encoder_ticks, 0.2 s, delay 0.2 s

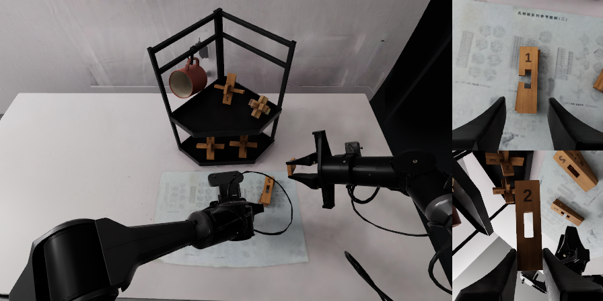R joints -2 81 -51 60 57 31, 309 -144 211, 36 71 -61, -74 -18 -65, 24. L joints -62 109 -68 34 48 -98, 270 10 70, 48 8 -88, 15 -99 -1, 40. Camera 10 2 715, 57 2 -82, 2 -100 -1
2025,2973,1462,2736,2694,2395,24,1342,3289,1271,2436,2594,935,40

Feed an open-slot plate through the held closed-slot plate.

2028,2966,1459,2741,2703,2398,12,1343,3298,1269,2443,2592,939,40
